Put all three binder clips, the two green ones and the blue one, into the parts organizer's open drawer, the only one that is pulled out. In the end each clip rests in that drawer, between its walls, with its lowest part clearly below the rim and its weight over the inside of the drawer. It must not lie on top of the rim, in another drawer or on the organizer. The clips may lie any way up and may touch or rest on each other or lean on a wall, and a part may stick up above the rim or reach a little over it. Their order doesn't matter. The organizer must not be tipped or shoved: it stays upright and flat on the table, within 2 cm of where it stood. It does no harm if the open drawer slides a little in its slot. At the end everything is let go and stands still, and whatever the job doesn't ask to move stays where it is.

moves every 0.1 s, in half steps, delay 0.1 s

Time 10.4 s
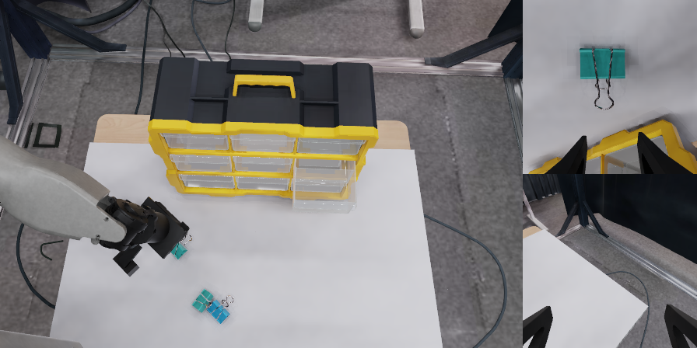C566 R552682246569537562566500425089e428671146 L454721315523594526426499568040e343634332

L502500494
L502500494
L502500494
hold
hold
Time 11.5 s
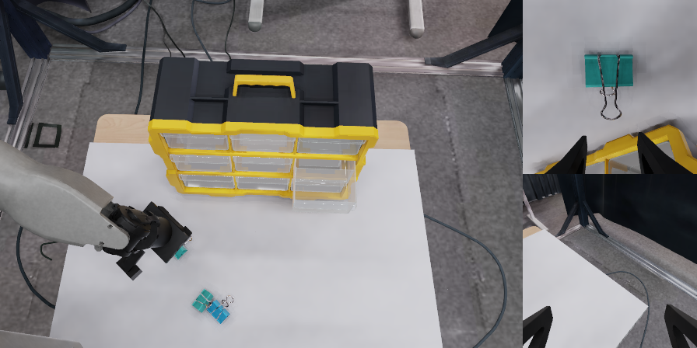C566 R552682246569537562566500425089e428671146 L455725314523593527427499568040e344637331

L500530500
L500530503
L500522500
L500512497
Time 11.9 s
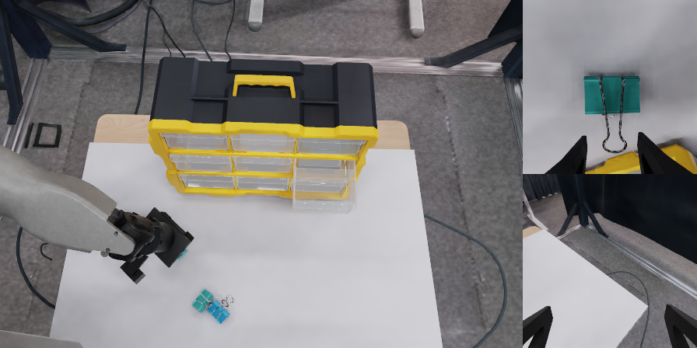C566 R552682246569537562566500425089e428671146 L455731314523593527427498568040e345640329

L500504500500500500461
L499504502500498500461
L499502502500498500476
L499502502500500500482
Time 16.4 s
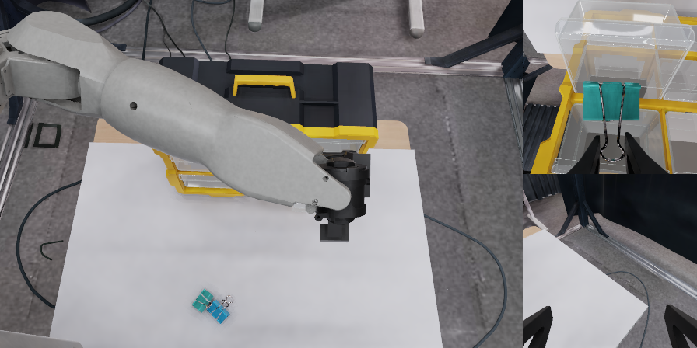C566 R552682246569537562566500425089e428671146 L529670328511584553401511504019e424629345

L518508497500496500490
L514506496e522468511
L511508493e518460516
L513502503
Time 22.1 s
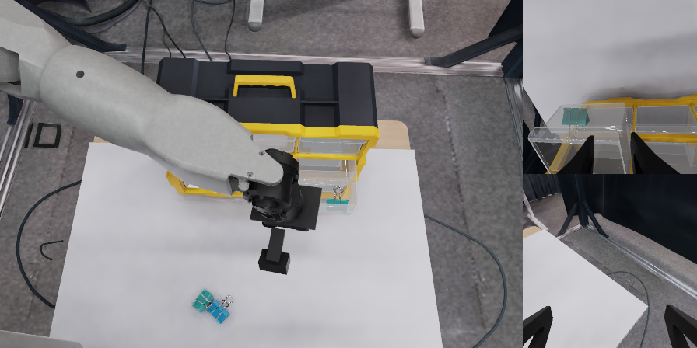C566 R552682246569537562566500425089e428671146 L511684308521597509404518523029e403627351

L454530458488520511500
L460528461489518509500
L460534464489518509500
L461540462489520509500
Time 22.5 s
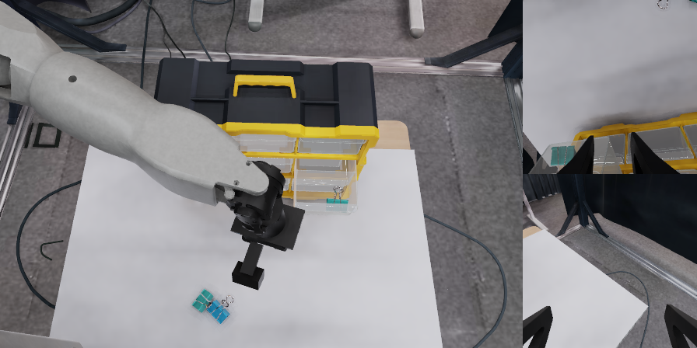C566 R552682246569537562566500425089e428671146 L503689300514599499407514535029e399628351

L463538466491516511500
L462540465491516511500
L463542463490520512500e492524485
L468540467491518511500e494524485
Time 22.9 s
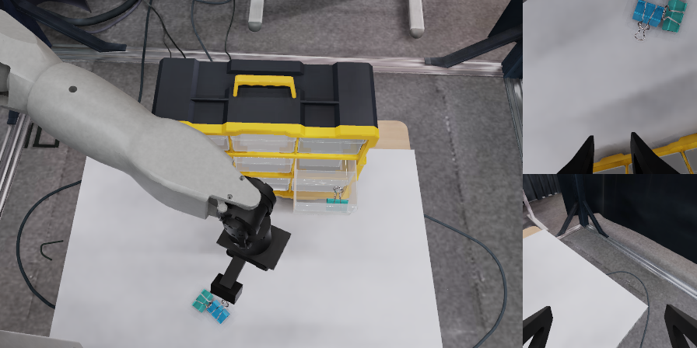C566 R552682246569537562566500425089e428671146 L495697293506599490412510546029e397631349

L463546463492518512500
L461544456491520513500
L468536460492518512500
L471538463492518512505
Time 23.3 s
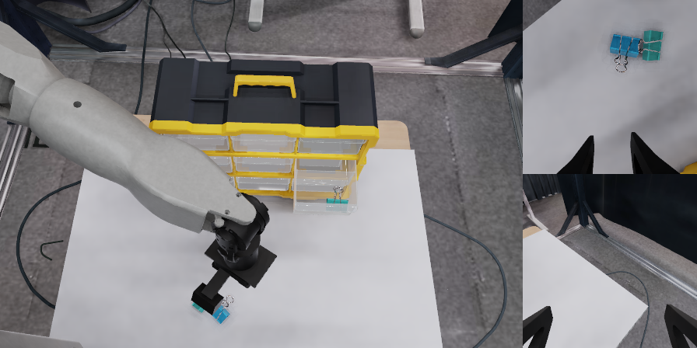C566 R552682246569537562566500425089e428671146 L487706287496599484418505557029e396634347

L469540466494520513505
L472538468495516512500
L481532473496512507500
L488526480496510505500
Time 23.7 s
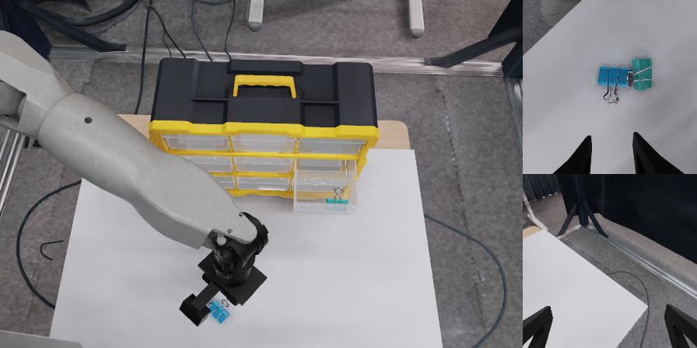C566 R552682246569537562566500425089e428671146 L481713281486597482425501566032e397637345

L492524485497508503500
L492520488500506503500
L495512490
L501510493
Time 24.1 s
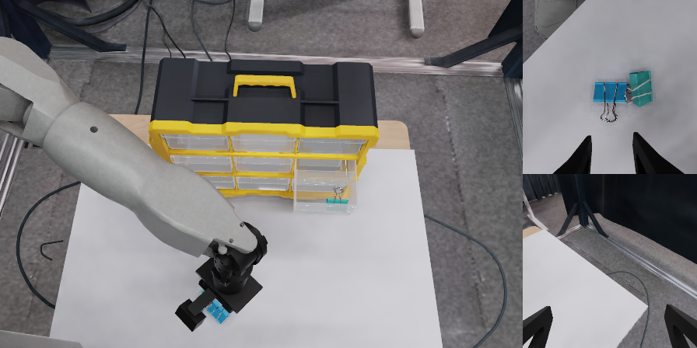C566 R552682246569537562566500425089e428671146 L478718279482596481428500569032e398639344

L503512497
L500516497
L500516494
L501516493
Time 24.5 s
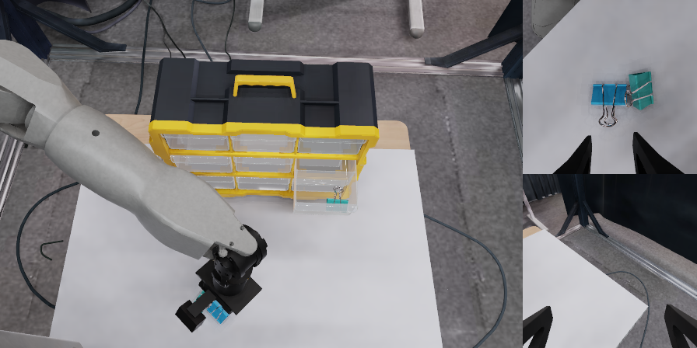C566 R552682246569537562566500425089e428671146 L478720279481596482428499570032e398640343

L502510494e499514489
L503504497e498512490
L502502494
hold
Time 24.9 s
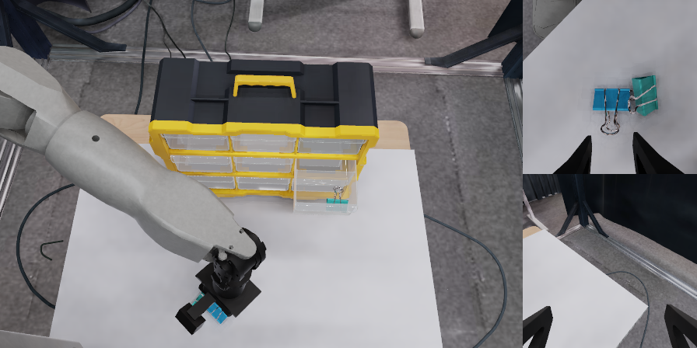C566 R552682246569537562566500425089e428671146 L478722278481596481428500570032e398642342

L504498498
L504498498
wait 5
L501512498499502502500
L504524498
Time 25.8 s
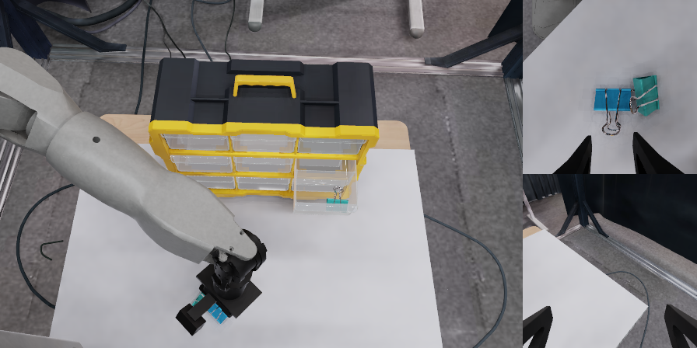C566 R552682246569537562566500425089e428671146 L478722278481596481429500570032e398642341

L503530497
L498532493
L495532493
L495532496
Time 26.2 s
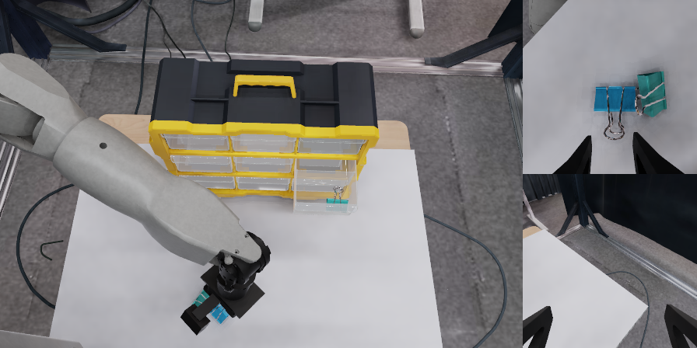C566 R552682246569537562566500425089e428671146 L479727278481596482429499570032e399644340

L497524497e493516486
L497516497e493514489
L495508493499502502468
L495504496499502502468
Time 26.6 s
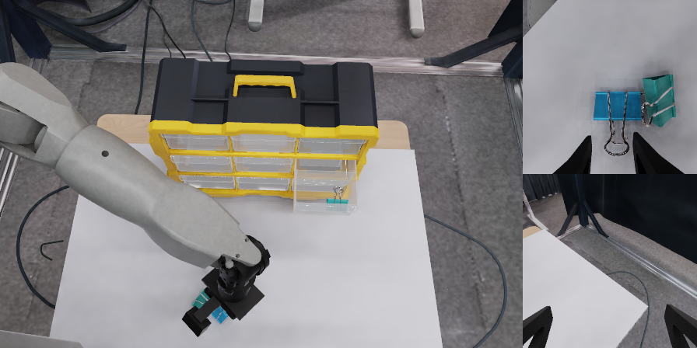C566 R552682246569537562566500425089e428671146 L479731278481596481429500570026e399646338

L498502499500500500482
L497502500500500500482
L497502500500500500482
L504496495
L512488492
L516476490
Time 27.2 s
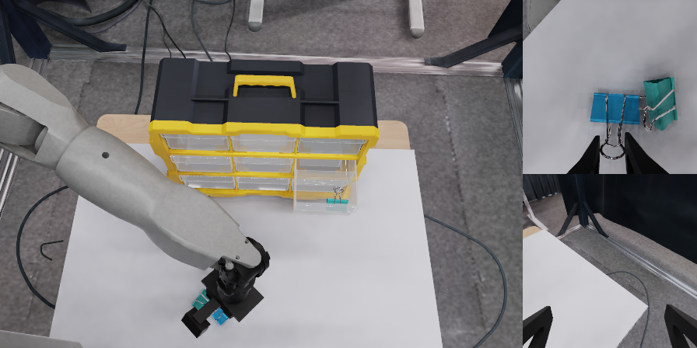C566 R552682246569537562566500425089e428671146 L479731277480596481430499571019e399646337

L518466489
L512450495
L508438496
L506432500
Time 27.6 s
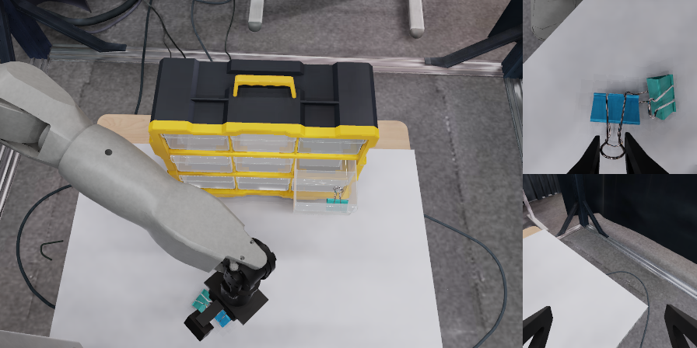C566 R552682246569537562566500425089e428671146 L481724275480596482430499571019e401645338

L503434503
L500460506
L502486504
hold
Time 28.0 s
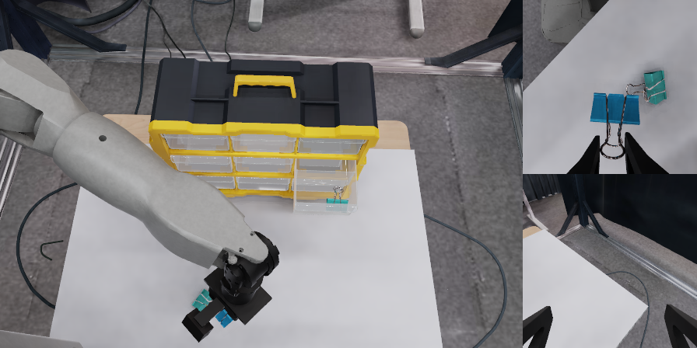C566 R552682246569537562566500425089e428671146 L483714275481596481430500572019e402642341

hold
hold
L519466524505486494490
L538436545512474489490
L550418558516472487490
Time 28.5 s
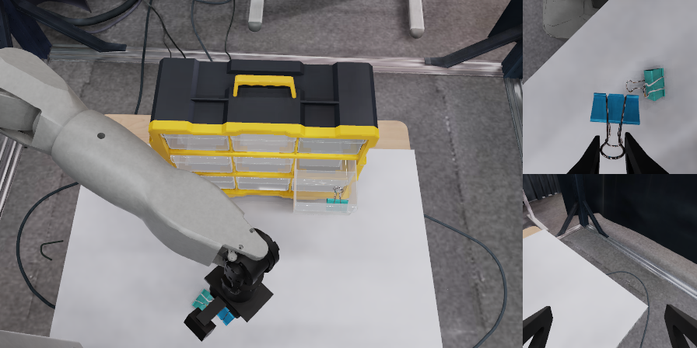C566 R552682246569537562566500425089e428671146 L484711277484597482425500567019e402641342

L556414561517472486490
L553418555517472486490e518452531
L548420554518472489490e523448532
L550416561519472490490
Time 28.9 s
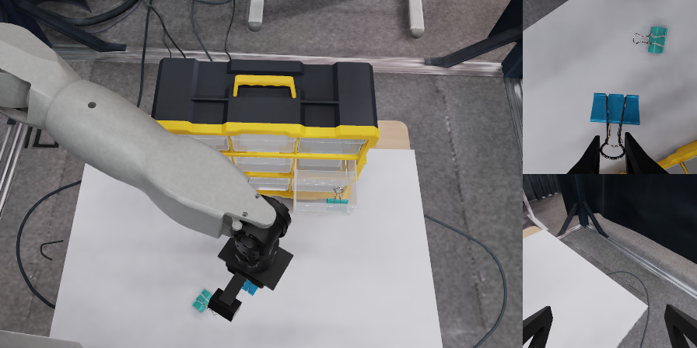C566 R552682246569537562566500425089e428671146 L495695288495600492413500549019e404634346

L555412559519472490490
L553420558519472490490
L553428558521472491490e542438525
L551446557519476493490e543434526
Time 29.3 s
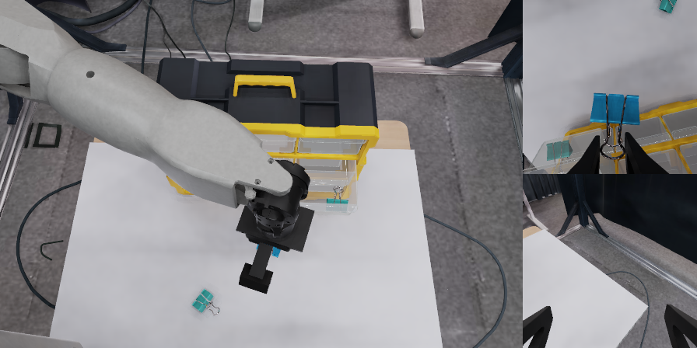C566 R552682246569537562566500425089e428671146 L504679301501600505405500530019e409626351

L555454562518476494490e544436522
L550458558515480494490
L544474556514482496490
L538490551513482498490
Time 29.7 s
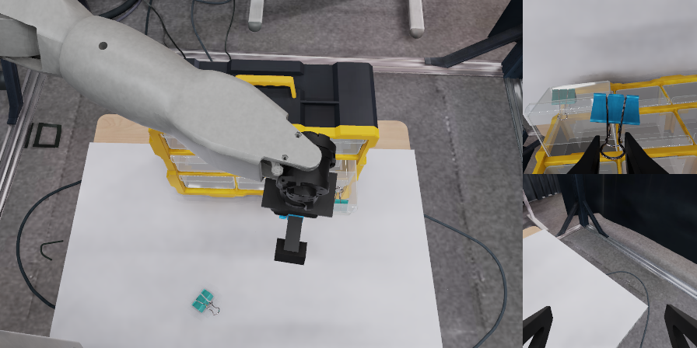C566 R552682246569537562566500425089e428671146 L513671313503599516401501514019e415615354

L532500543511484499490e530458507
L521498528508490499490e527450512
L525488529508492496490
L532484530507492495490
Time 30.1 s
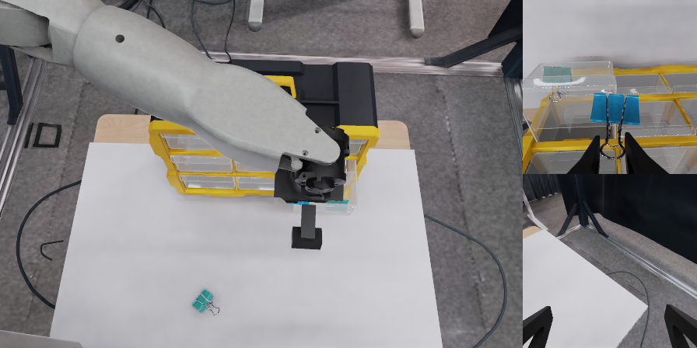C566 R552682246569537562566500425089e428671146 L516673320499597523400498505019e420611355

L523498522507494498490
L514504514506496500490e517480501
L511506509e514478502
L512500510501498498490
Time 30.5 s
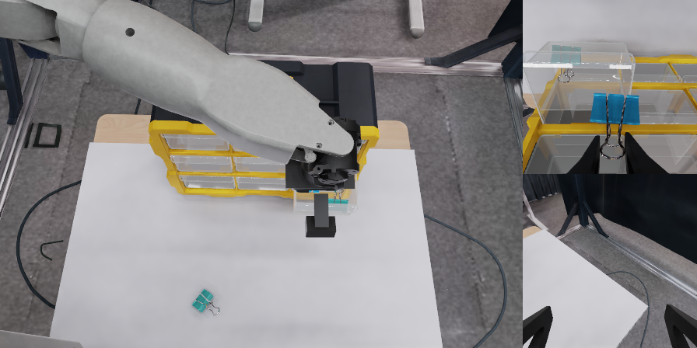C566 R552682246569537562566500425089e428671146 L519673324499596527400499500019e422608356

L515498510
L507508504501498498490
L507512501
L506508500
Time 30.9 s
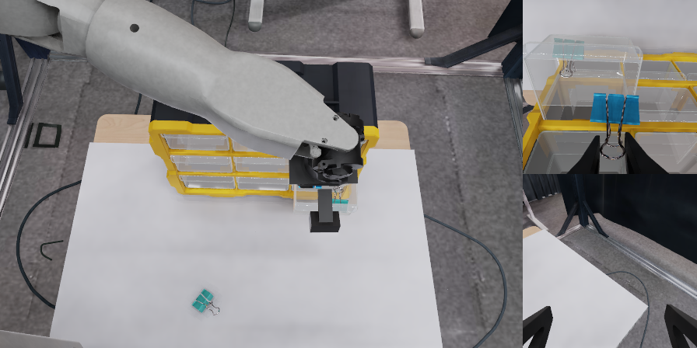C566 R552682246569537562566500425089e428671146 L521673326500596527400500499019e423606356

L503504497
hold
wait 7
L501514493502498501506
L503528484
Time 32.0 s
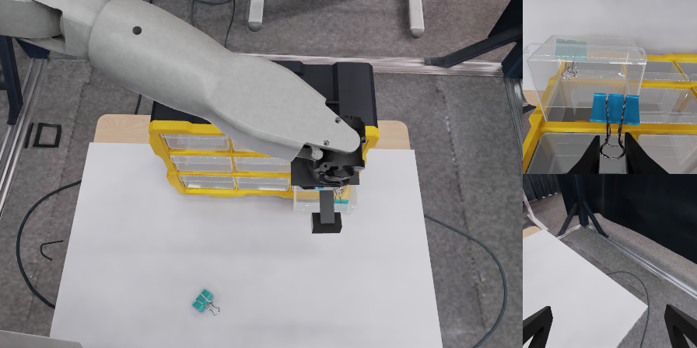C566 R552682246569537562566500425089e428671146 L521674326500596528400500498019e424607355

L503540481502498501500
L500542484
L499540492
L498540496497500500500
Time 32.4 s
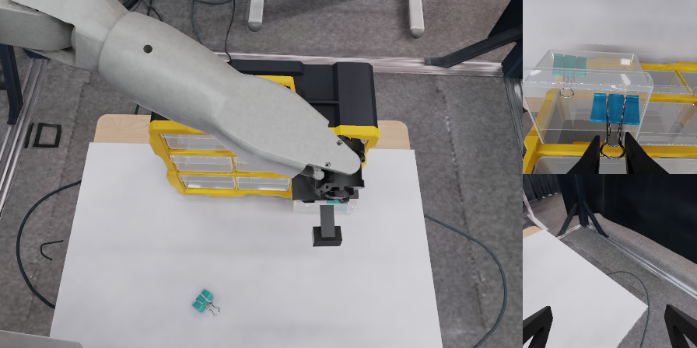C566 R552682246569537562566500425089e428671146 L522681323499596529400500498019e426610353

L499538502492500501500
L496534505487498502500
L496528507487498502500
L499514504493500499500e487520497
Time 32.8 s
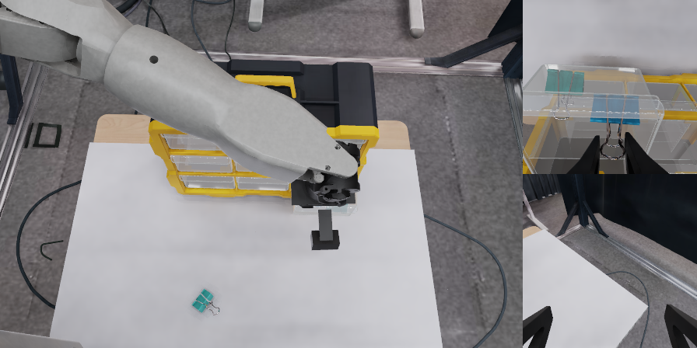C566 R552682246569537562566500425089e428671146 L522688323499597524400500498019e425614352

L497514503493500499500e487520497
L495518506493498502500
L492518506493498502500
L496516507494500500500
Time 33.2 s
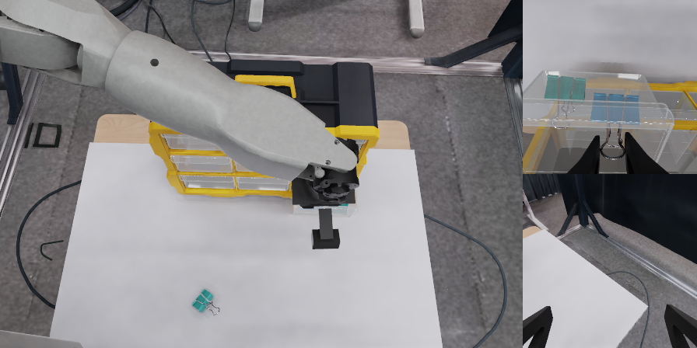C566 R552682246569537562566500425089e428671146 L522691323500598520400500498019e424618351

L498514506493500499500
L496514507494498500500
L495508506496498502514
L498502506497500500509
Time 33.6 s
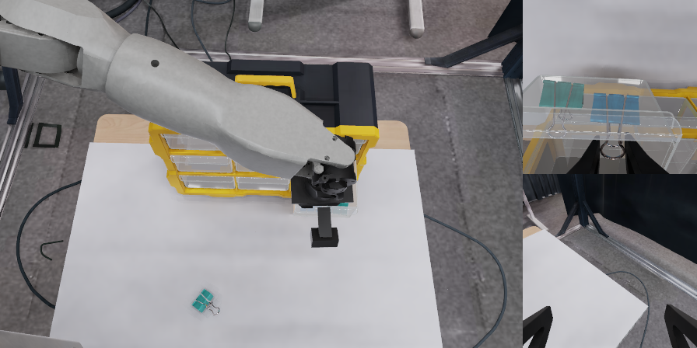C566 R552682246569537562566500425089e428671146 L522694323500599516400500498021e423619351

L499498504497500500505
L499498504
L496500505
L496500505
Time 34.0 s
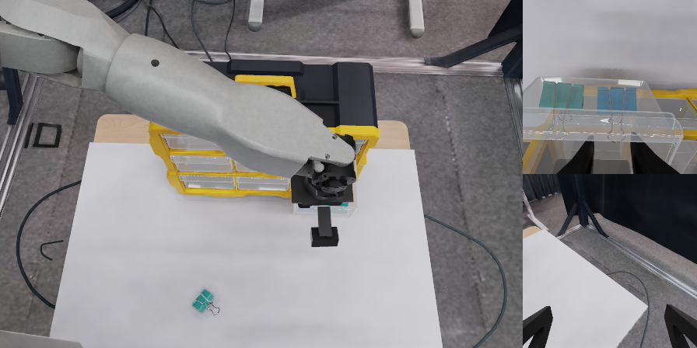C566 R552682246569537562566500425089e428671146 L522694323500599515400500498029e422619351

L497500503
hold
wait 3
L500470497
L497438495
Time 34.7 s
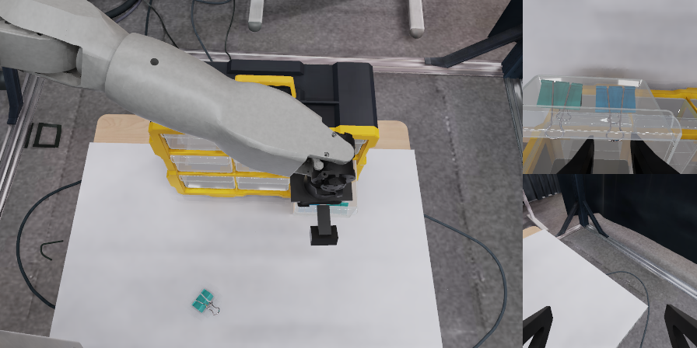C566 R552682246569537562566500425089e428671146 L522694323499599515400500498029e422619351

L481436476497490497500
L471444463494482495500
L472476471494488500500
L462500468493486502500
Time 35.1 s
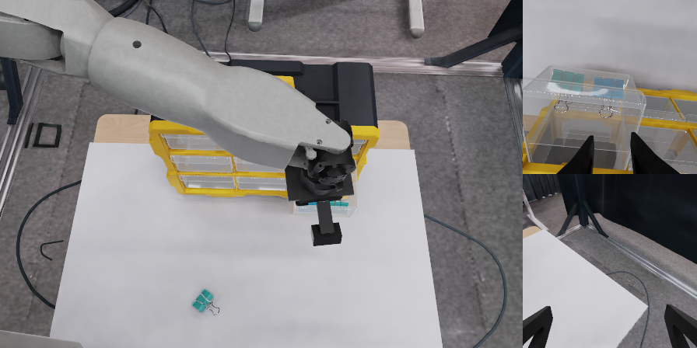C566 R552682246569537562566500425089e428671146 L519682319501599512401502490029e419616353

L454504456493480499500e474500506
L443502444490478499500e465502507
L446508449488478498500
L451514453488476495500
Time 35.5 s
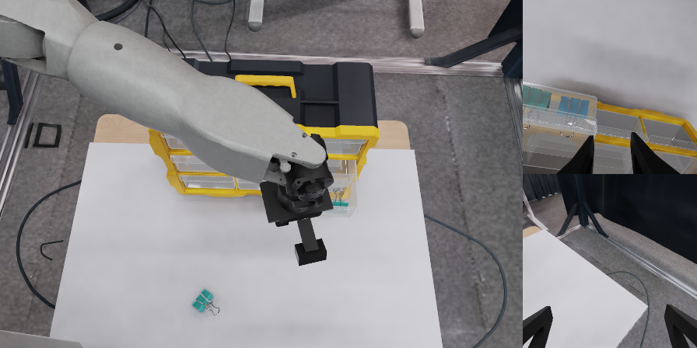C566 R552682246569537562566500425089e428671146 L509683310499600505403500476029e413617354

L447524455490476499500
L444538455490478499500
L448542456490478497500
L448544459490476497500
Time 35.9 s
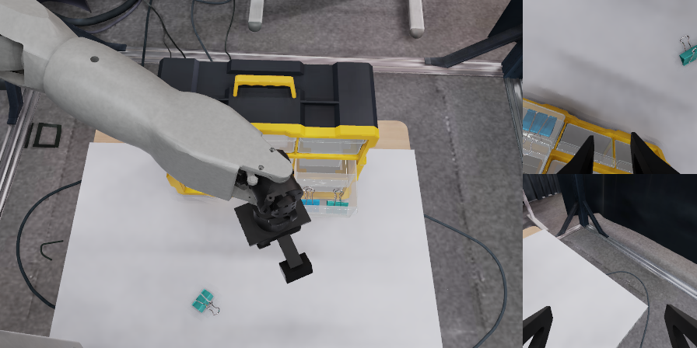C566 R552682246569537562566500425089e428671146 L501687302502600498409501460029e405624353

L444548458488476498507e396664391
L442556454490470494507e377692351
L425572439485464493500e356706317
L410586429482456493500e333714282
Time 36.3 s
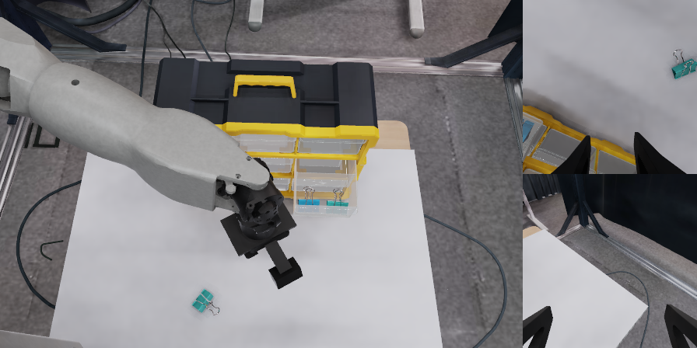C566 R552682246569537562566500425089e428671146 L497691299505600496412502453034e396634347

L394600421479448490500e312718249
L399592433482452493500e324696262
L387602433481444492500e305688238
L392594442482448493507e318668251
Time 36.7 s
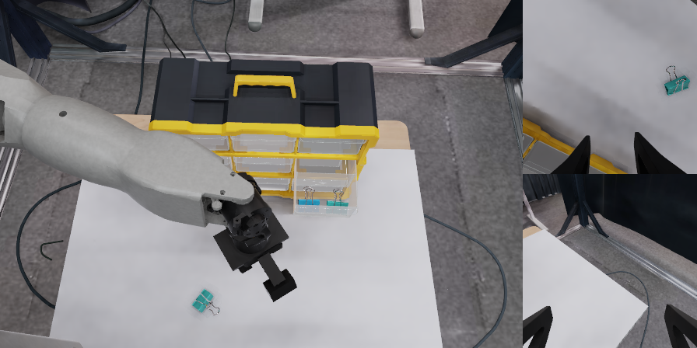C566 R552682246569537562566500425089e428671146 L495695294508599492414503448034e390646338

L395588450485450496507e332650266
L383598446484444494500e314640246
L390590454485448496500e330624259
L379600447485444496500e318614238
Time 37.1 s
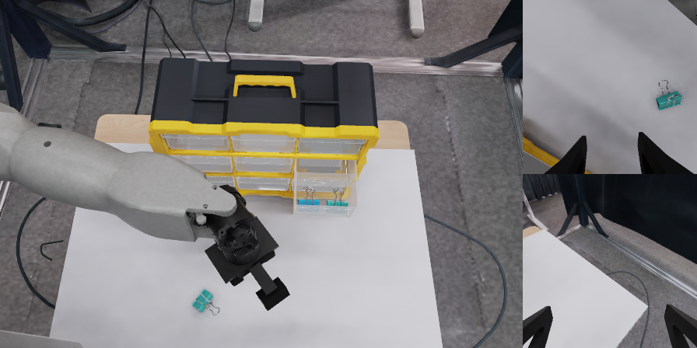C566 R552682246569537562566500425089e428671146 L492699290512599489419503442040e382656327

L386592455487450497500e335600252
L381596452485448496500e331590236
L390586459488452498500e347578250
L398578463490456499500e364566261
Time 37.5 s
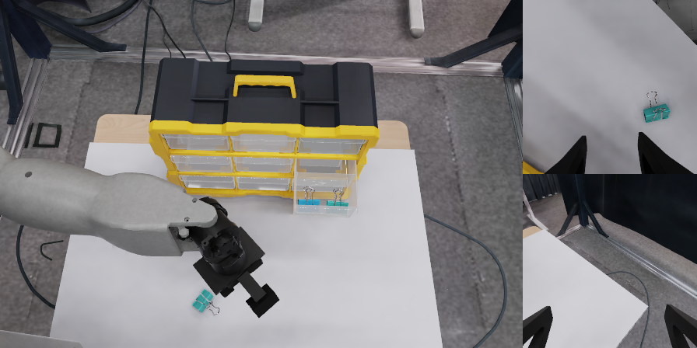C566 R552682246569537562566500425089e428671146 L487704286515598486424503435040e373664313

L399582464490458499500e369556255
L402584464490460499500e379546253
L408582464491462498500e391538258
L413578466491466498500e405528265
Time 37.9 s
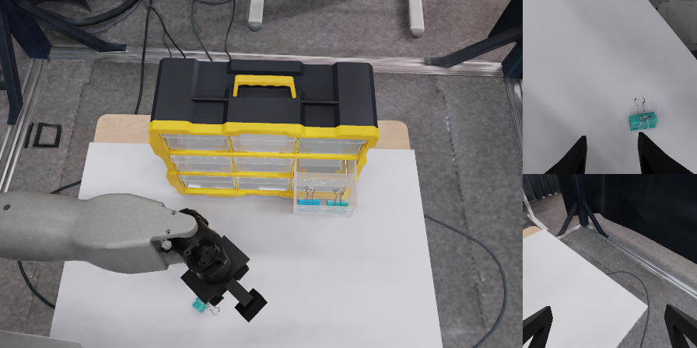C566 R552682246569537562566500425089e428671146 L482709283518597485431502428040e365670297

L422568468493470499500e422520282
L434562473494476500500e441516303
L445556475496480502500e459510329
L460548476496486502500e475506356
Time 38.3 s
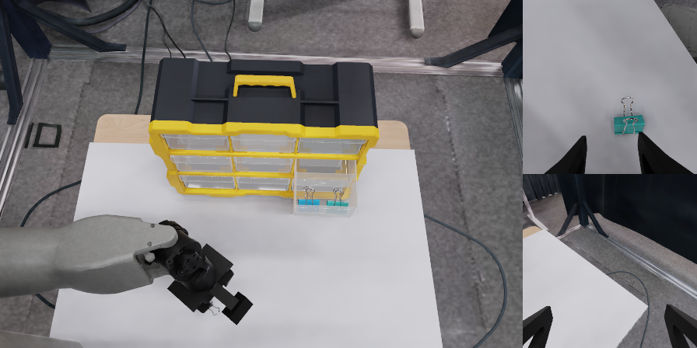C566 R552682246569537562566500425089e428671146 L475715281521597486438502422040e357673276

L474538478496492502500e491504390
L491526479494496500500
L503512487
L506502502e508502475
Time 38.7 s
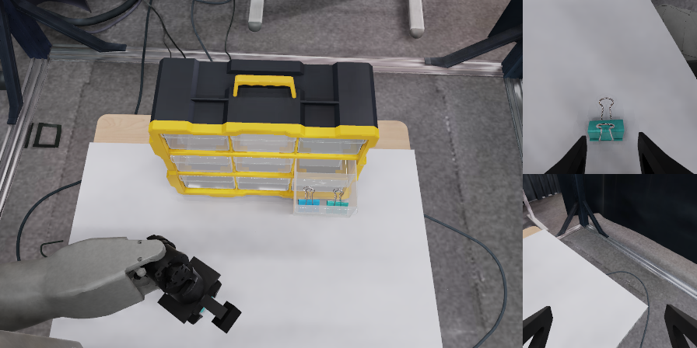C566 R552682246569537562566500425089e428671146 L471722277521596484442499419040e355674258

L504498501e508502478
L505498497
L502498491
L502498494
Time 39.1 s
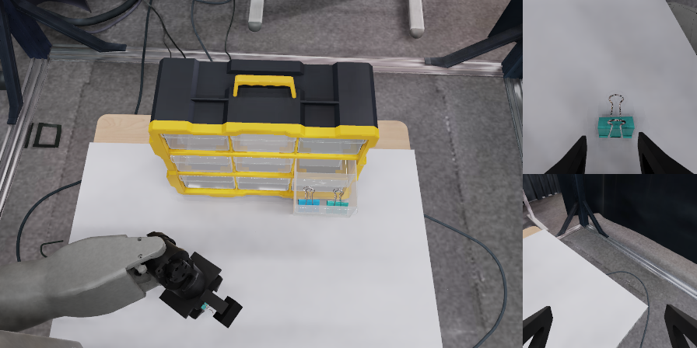C566 R552682246569537562566500425089e428671146 L471722279522597486442501418040e356675257

L503498497
hold
hold
hold
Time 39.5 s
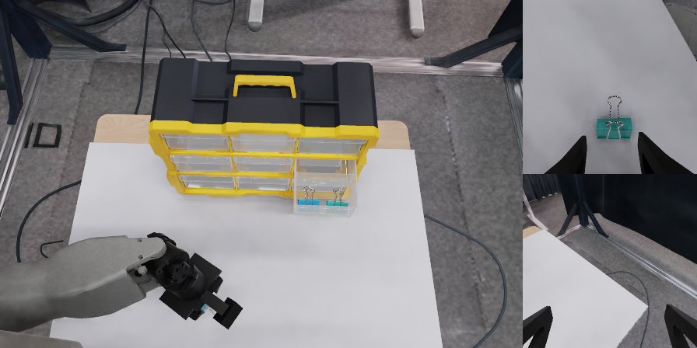C566 R552682246569537562566500425089e428671146 L471722279522596485442501418040e356675256

hold
L500514497500498500500
L501526493500496500500
L498534493e508500454
L497532495e509500452
L500530497
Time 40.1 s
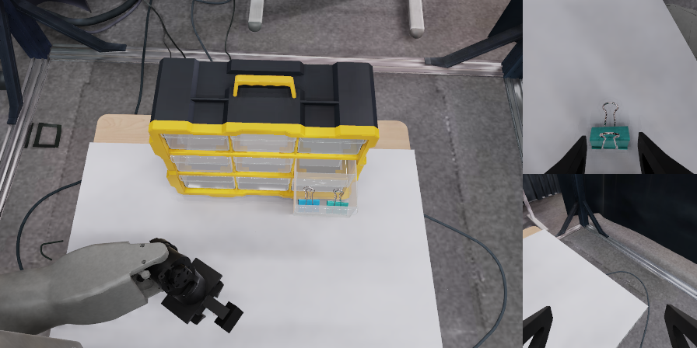C566 R552682246569537562566500425089e428671146 L471726277522596485443500418040e357675252

L501530498
L499522504
L497514503e505500478
L500506503500500497460e505500478
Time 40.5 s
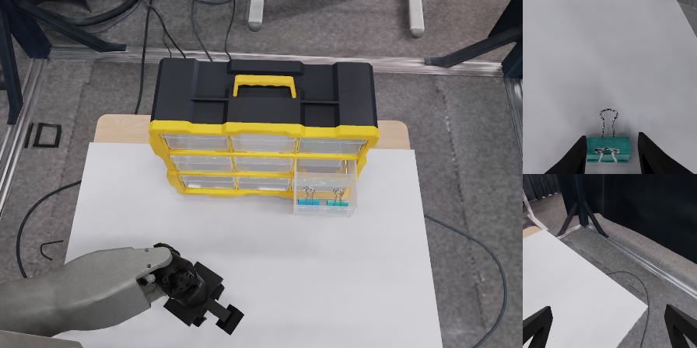C566 R552682246569537562566500425089e428671146 L471731277521596485443500418040e358675248

L500504500498498499460
L497502500500500500475
L496502502502500501482
L497502503502500501482
